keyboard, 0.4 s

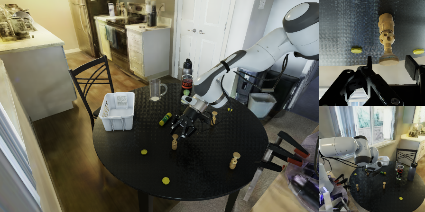R 85 635 687, -58 69 -44, 60 0 -80, 56. Camera 722, 0 55 84, 100 -1 0

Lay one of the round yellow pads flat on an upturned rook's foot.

> d30 r38 w24 i1 l2 z13
